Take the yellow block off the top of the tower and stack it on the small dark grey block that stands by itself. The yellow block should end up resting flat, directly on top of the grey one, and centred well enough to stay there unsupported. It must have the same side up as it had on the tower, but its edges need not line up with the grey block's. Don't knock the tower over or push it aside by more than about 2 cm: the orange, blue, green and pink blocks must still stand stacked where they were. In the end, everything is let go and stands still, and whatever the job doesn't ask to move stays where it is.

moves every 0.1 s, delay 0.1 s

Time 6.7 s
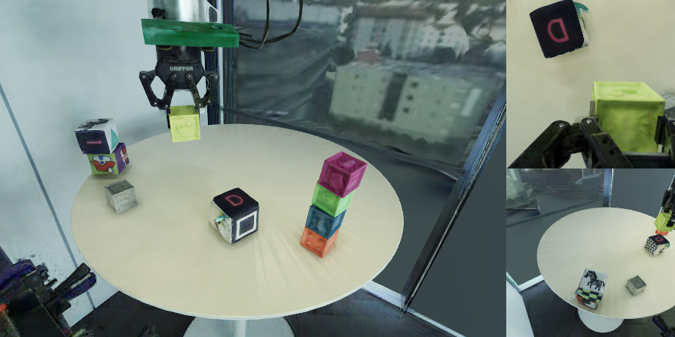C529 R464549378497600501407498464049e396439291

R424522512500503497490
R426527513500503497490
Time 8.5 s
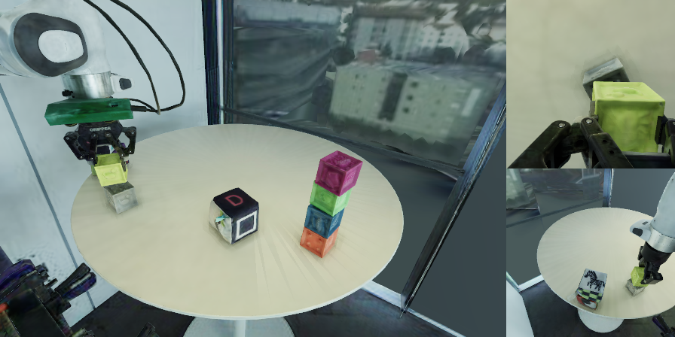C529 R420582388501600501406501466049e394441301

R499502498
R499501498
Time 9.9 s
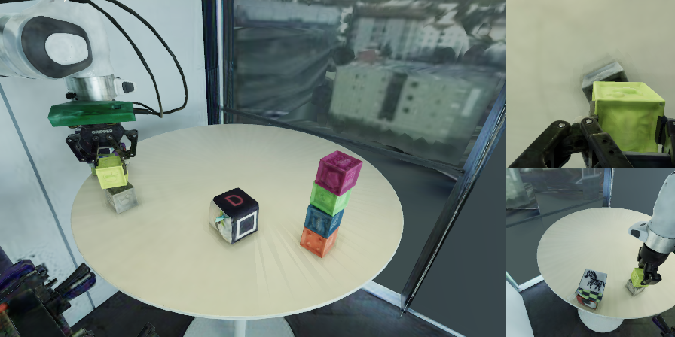C529 R421585387500600498406499466049e395442303

R501515502
R501510503
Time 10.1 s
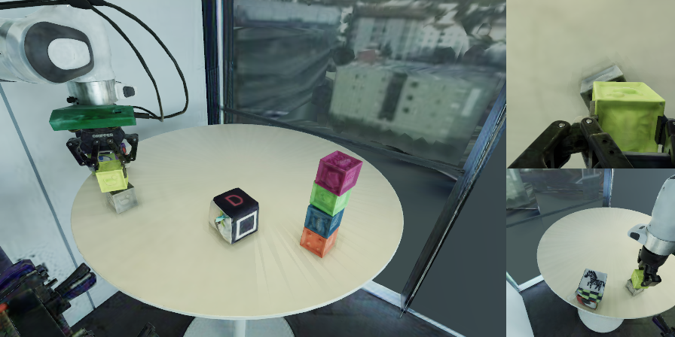C529 R421587387500600497406499466049e396442304

R502507503503500500490
R502505504503500499490
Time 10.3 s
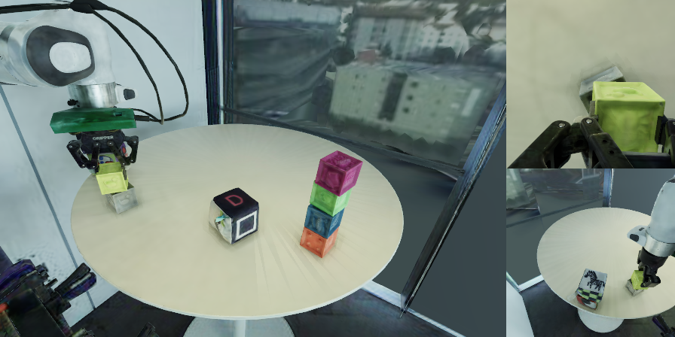C529 R420588387499600497406498466049e396442305

R502504504503500499490
R502504504503500499490
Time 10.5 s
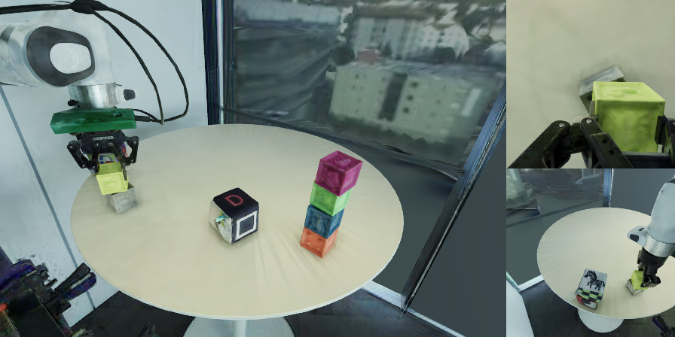C529 R420588387500600497406499466049e396442305

R501504503503500500490
R501504502
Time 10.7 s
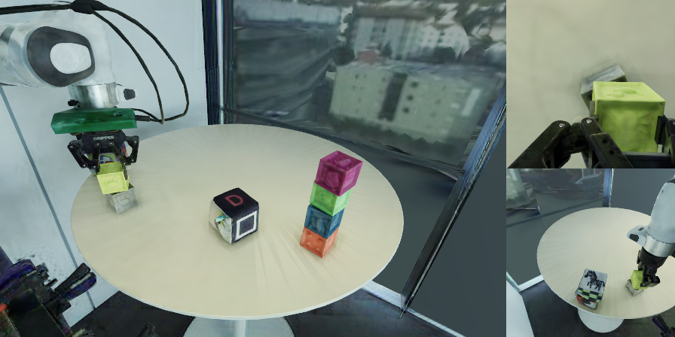C529 R421588387500600498406499466049e396443305

R500504500
R500503498
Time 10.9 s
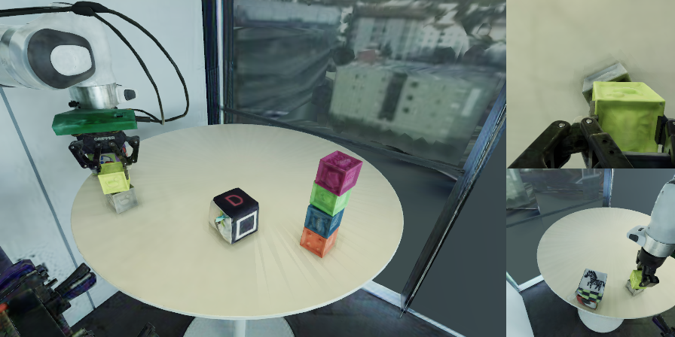C529 R421588388500600499406500466049e397443306

R500501498
hold
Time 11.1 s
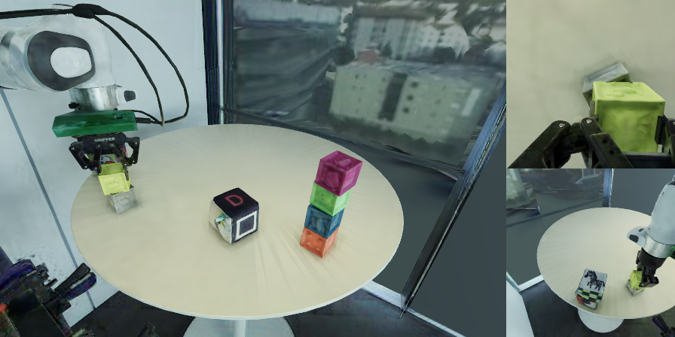C529 R421589388500600500406500466049e397443306

hold
hold
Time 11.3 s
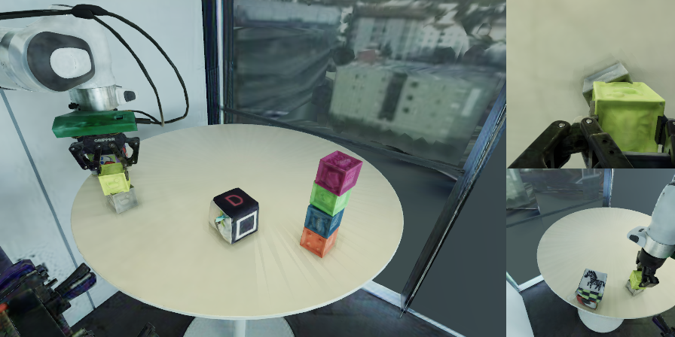C529 R421589388500600500406500466049e397443306

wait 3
R500499499500500500539
R499499499500500500539
